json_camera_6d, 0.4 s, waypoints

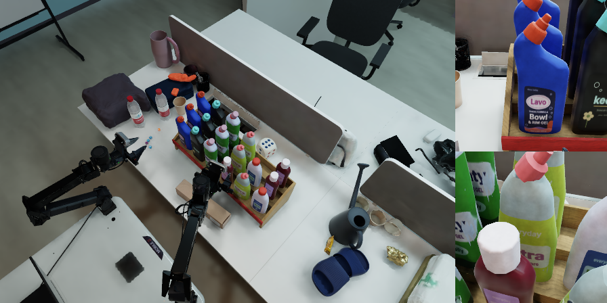R -21 87 1204, 44 -49 75, 88 40 -26, 59. L -385 -36 1285, 69 -52 50, 71 60 -36, 57. Camera 1364, 1 -53 -85
{"right": {"position": [-0.021, 0.087, 1.204], "rotation": [0.176, -0.776, -0.606, 0.880, 0.400, -0.256], "gripper": 0.059}, "left": {"position": [-0.385, -0.036, 1.285], "rotation": [0.112, -0.612, -0.783, 0.714, 0.598, -0.365], "gripper": 0.057}}

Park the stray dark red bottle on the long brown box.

{"right": {"position": [-0.026, 0.063, 1.206], "rotation": [0.181, -0.788, -0.588, 0.892, 0.384, -0.239], "gripper": 0.058}, "left": {"position": [-0.385, -0.034, 1.288], "rotation": [0.119, -0.620, -0.775, 0.714, 0.596, -0.367], "gripper": 0.058}}
